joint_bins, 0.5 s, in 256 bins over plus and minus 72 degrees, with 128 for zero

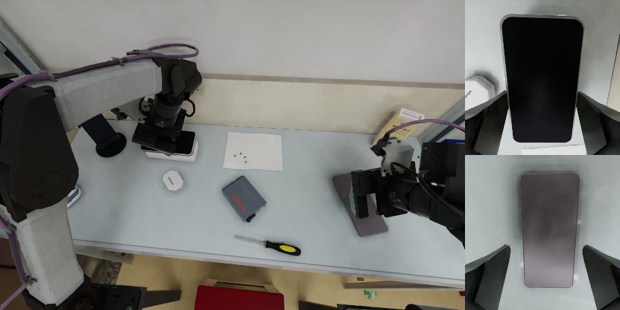R joints -1 68 31 -18 -10 -13, 261 -296 52, 56 15 -81, 25 -97 -1, 87. L joints -20 123 99 -70 -27 -108, 396 216 65, 9 45 -89, 100 -6 7, 78. Camera 54 2 560, 52 6 -85, 7 -100 -3

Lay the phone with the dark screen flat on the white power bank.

128 133 123 139 128 127 255 128 130 125 133 128 128 109
